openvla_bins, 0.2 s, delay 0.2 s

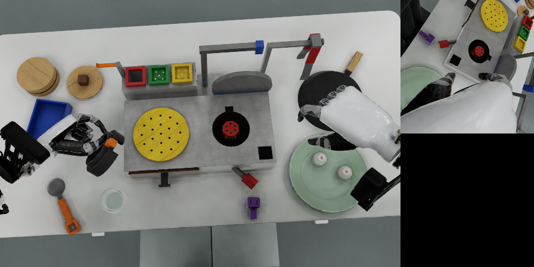R 192 -7 671, -50 17 85, -47 -88 -10, 36, tips -1 121 194, 1 175 211, -15 120 159, -37 126 154, -58 132 150. L -199 5 776, 98 2 19, -9 -84 54, 8, tips 6 113 199, 7 157 212, 18 115 159, 40 119 155, 62 123 151. Camera 866, -3 -30 -95

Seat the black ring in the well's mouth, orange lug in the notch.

89 141 125 138 101 113 67 128 130 127 128 126 128 128 128 128 128 128 128 128 128 128 144 137 109 97 172 110 0 128 128 128 128 128 128 128 128 128 128 128 128 128 128 128
